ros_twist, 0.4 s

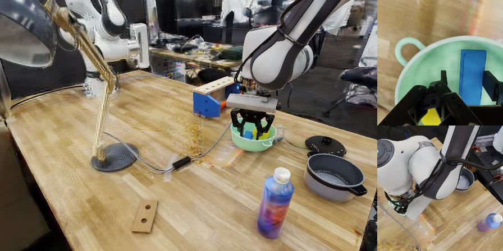R 578 55 29, -3 -1 -100, 91 42 -3, 50. Camera 217 588 428, 70 -52 -49, -61 -79 -2

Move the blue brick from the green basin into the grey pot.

twist: {linear: {x: 0.001, y: 0.000, z: -0.001}, angular: {x: 0.00, y: 0.00, z: 0.00}}
gripper: {position: 0.051}
